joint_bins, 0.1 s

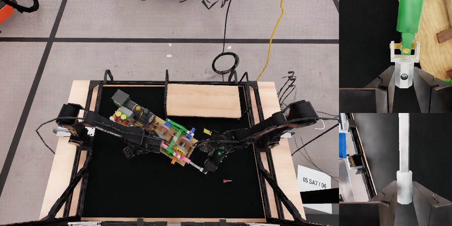R joints 11 88 25 20 -27 60, -143 -146 60, -57 55 -61, 53 -33 -78, 15. L joints -10 106 65 -52 -11 -137, -23 150 44, 19 1 -98, 59 -80 11, 18. Camera -297 6 1043, 41 1 -91, 1 -100 -1

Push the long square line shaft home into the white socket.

128 128 128 128 128 128 9 128 128 128 128 128 128 8
